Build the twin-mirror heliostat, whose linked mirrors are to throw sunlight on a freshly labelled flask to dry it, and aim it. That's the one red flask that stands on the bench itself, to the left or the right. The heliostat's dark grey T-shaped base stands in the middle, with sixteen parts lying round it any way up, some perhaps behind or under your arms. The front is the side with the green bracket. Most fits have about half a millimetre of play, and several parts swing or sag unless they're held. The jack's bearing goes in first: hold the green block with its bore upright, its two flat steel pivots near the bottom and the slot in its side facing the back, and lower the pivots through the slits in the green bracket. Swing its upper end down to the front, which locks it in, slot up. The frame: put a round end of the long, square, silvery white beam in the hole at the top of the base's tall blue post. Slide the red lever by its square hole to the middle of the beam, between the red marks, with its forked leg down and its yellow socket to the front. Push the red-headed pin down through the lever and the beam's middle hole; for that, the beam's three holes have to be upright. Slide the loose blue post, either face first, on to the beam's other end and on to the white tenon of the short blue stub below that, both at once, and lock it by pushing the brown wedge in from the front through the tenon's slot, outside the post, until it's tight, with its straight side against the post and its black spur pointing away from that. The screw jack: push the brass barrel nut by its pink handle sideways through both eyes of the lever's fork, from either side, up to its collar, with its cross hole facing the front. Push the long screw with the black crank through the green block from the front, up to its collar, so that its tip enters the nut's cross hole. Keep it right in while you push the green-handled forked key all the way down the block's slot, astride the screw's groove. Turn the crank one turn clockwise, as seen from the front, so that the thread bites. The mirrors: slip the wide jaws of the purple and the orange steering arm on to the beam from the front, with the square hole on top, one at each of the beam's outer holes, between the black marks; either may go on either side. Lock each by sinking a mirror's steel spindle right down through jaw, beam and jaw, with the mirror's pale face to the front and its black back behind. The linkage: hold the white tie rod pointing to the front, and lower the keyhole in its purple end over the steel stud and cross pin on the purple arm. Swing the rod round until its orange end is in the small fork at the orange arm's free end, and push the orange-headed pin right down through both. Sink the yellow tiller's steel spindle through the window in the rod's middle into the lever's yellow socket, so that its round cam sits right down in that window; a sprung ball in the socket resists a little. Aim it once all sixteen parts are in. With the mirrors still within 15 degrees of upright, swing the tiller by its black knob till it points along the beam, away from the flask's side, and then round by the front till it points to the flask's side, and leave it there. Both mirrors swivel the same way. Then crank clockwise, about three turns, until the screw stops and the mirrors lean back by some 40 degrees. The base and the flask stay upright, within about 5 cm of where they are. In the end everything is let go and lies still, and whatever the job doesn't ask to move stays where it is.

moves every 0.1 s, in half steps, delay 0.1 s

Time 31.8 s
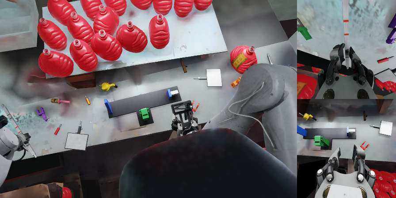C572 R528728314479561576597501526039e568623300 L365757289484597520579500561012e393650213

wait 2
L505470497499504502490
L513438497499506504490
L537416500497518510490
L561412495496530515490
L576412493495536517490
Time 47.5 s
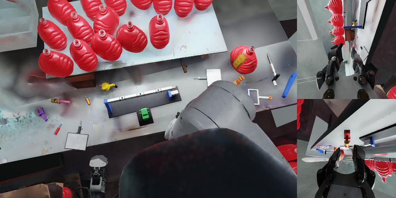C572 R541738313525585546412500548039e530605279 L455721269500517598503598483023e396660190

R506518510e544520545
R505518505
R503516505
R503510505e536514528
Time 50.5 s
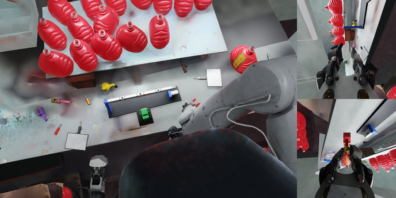C572 R542735318509590544433474569017e563604294 L455721269500517598503598483023e396660190

R501480513504526530490
R501482511503528528490
R501482513503528528490
R499484512503526530490e570506502
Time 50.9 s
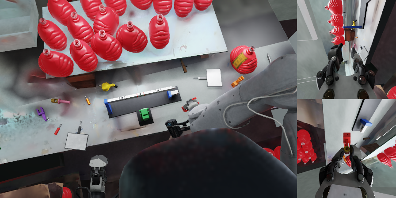C572 R541732320499589545454460579017e574603295 L455721269500517598503598483023e396660190

R501484511503526530490e572512500
R499486510503528530490
R499488510503528530490
R500492508501526529490
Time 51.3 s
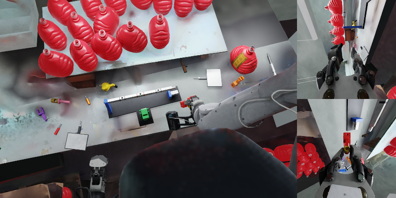C572 R541729323488587548479450584017e587605295 L455721269500517598503598483023e396660190

R500494506501526527490
R500494508503528528490
R500494506501528529490
R502496507501526529490
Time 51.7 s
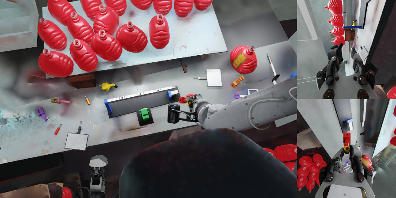C572 R540728324480583553505447585017e597610294 L455721269500517598503598483023e396660190

R502496509503526530490
R500500506501528529490
R500502506501528529490e556554484
R500502506501528529490e557560480
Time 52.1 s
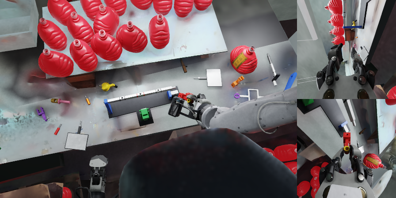C572 R539727326473577558531450580017e607617292 L455721269500517598503598483023e396660190

R504504507501528529490
R504504509501528529490
R504506509501528527490
R504508509503526528490
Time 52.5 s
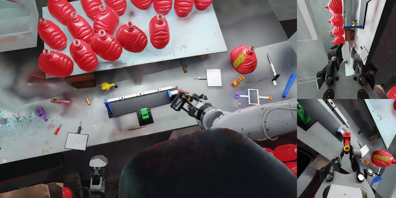C572 R539727328469570565556458571017e616629288 L455721269500517598503598483023e396660190

R502510507501526527490e532564471
R507512506499528527490e531566469
R506510508501528529490
R506512508501528529490
